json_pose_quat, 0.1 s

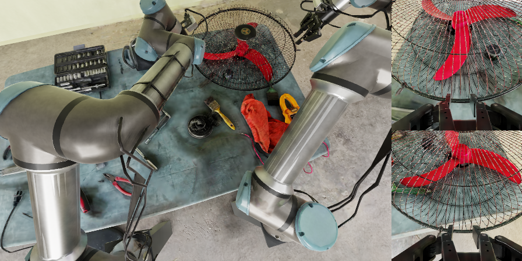R 708 -639 98, 8 39 -92, 98 -22 -1, 39. L 743 -133 88, 4 -42 -91, -100 -10 0, 38. Camera 148 4 757, 33 -8 -94, -25 -97 0
{"right": {"position": [0.708, -0.639, 0.098], "rotation": [0.130, -0.765, -0.610, -0.159], "gripper": 0.039}, "left": {"position": [0.743, -0.133, 0.088], "rotation": [0.145, 0.724, -0.655, 0.157], "gripper": 0.038}}

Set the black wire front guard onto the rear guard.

{"right": {"position": [0.705, -0.646, 0.110], "rotation": [0.132, -0.766, -0.610, -0.158], "gripper": 0.040}, "left": {"position": [0.742, -0.126, 0.105], "rotation": [0.145, 0.724, -0.655, 0.159], "gripper": 0.037}}
